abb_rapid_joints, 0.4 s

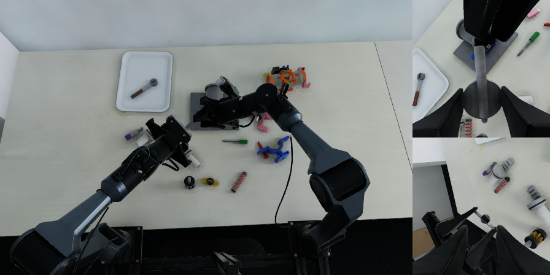R joints 29 105 -82 62 60 5, 322 40 231, -2 80 -60, -13 -59 -79, 31. L joints -38 74 -44 15 20 6, 296 101 191, 61 -38 -69, -71 -65 -27, 48. Camera -5 42 993, 34 -2 -94, -3 -100 1
T_ROB_R: MoveAbsJ [28.6,105.1,-81.7,62.0,60.3,5.2], vmax, fine, tool0;
T_ROB_R: g_MoveTo 30.9;
T_ROB_L: MoveAbsJ [-38.5,73.8,-43.5,14.6,19.6,5.6], vmax, fine, tool0;
T_ROB_L: g_MoveTo 47.9;

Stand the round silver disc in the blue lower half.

T_ROB_R: MoveAbsJ [30.8,107.7,-82.3,62.8,57.2,4.8], vmax, fine, tool0;
T_ROB_R: g_MoveTo 29.8;
T_ROB_L: g_MoveTo 4.6;
